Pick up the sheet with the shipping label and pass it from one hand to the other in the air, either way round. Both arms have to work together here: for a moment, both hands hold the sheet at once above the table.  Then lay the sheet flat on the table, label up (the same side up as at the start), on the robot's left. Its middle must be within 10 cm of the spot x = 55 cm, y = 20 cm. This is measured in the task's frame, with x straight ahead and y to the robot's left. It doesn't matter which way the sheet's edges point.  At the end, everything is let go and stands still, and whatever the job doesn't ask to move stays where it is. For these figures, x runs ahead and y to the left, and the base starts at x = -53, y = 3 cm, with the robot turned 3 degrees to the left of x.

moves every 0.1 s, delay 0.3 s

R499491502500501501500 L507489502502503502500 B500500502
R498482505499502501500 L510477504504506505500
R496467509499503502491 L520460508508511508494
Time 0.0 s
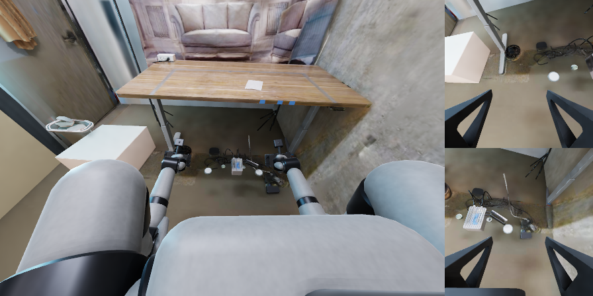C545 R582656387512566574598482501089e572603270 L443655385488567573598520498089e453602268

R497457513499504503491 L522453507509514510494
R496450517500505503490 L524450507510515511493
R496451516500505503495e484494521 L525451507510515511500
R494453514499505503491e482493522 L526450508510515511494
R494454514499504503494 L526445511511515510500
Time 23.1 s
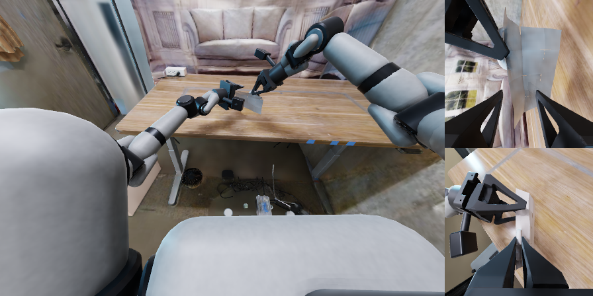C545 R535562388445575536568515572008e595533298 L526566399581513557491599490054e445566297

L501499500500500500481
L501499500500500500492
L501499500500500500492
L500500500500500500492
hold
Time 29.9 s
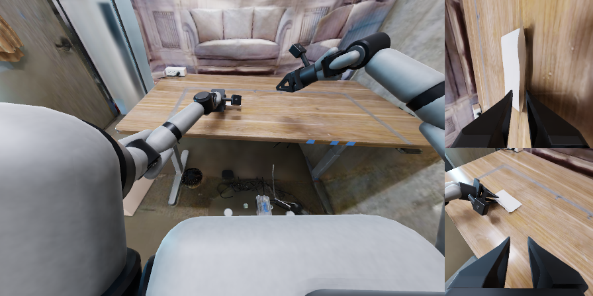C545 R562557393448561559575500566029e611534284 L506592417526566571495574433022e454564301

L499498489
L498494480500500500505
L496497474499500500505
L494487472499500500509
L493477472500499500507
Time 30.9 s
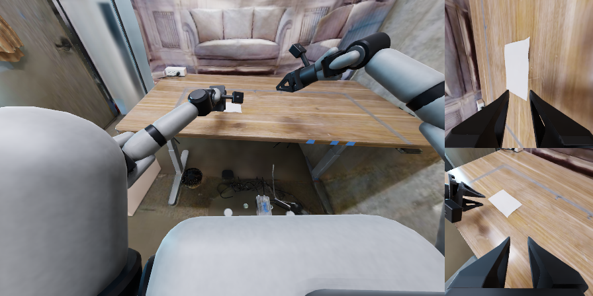C545 R562557393448561559575500566029e611534284 L505581401527566570495574433034e442564295

L498500501
L498500501
L498500501
hold
hold
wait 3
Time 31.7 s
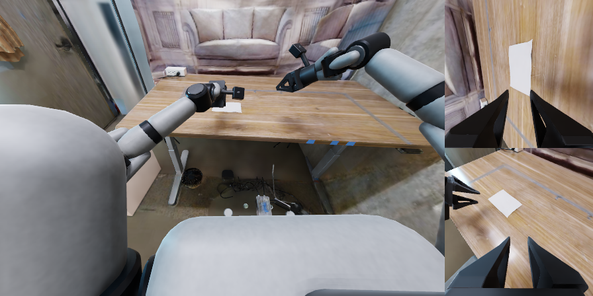C545 R562557393448561559575500566029e611534284 L505576400527565571495575434035e440562294

hold
hold
hold
hold
hold
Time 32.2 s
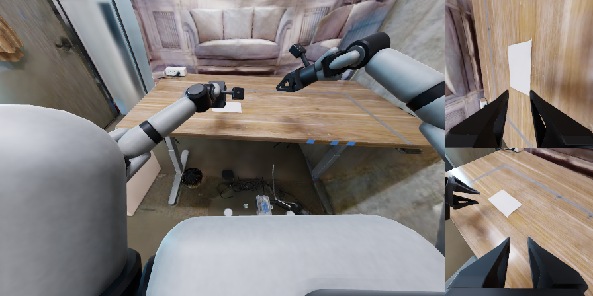C545 R562557393448561559575500566029e611534284 L505577400527565571495574433035e440562294

hold
hold
hold
hold
hold
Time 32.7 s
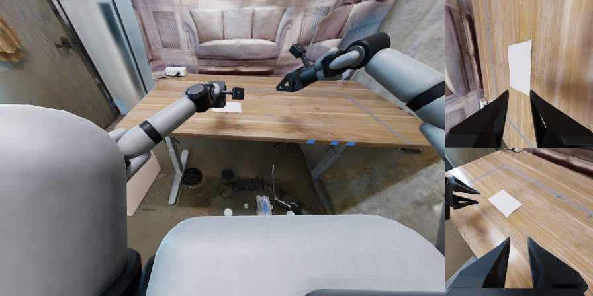C545 R562557393448561559575500566029e611534284 L505577400527565571495574433035e440562294

done
